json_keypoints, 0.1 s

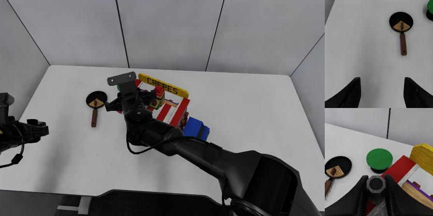R 399 129 218, 81 33 -48, 38 -92 2, 17. L 236 348 251, 62 12 -77, 17 -98 -1, 47. Camera 20 -8 695, 56 4 -83, 7 -100 0
{"right": {"points": [301.3, 89.2, 275.4, 391.8, 145.6, 217.3, 405.8, 111.6, 217.9]}, "left": {"points": [161.4, 333.6, 343.3, 242.2, 314.7, 250.4, 230.5, 380.4, 250.8]}}

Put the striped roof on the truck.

{"right": {"points": [302.6, 90.8, 261.0, 396.0, 138.0, 201.2, 403.4, 119.4, 201.6]}, "left": {"points": [161.4, 333.5, 343.3, 242.1, 314.4, 250.3, 230.5, 380.7, 250.9]}}
